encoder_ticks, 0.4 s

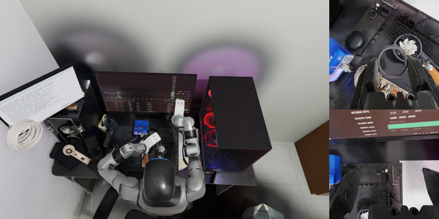R joints -75 -12 -2 40 80 72 -67, 429 -75 196, 60 3 -80, -7 -99 -9, 82. L joints -49 58 -41 -29 -82 64 19, 286 50 129, 50 -47 -73, -78 -62 -13, 38. Camera -151 10 1206, 53 -2 -85, 1 -100 2
1198,1912,2020,2507,2956,2866,1291,82,1486,2706,1582,1712,1113,2782,2263,38

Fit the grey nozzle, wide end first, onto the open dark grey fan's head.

1198,1911,2019,2507,2956,2866,1291,84,1494,2635,1555,1724,1106,2783,2337,0
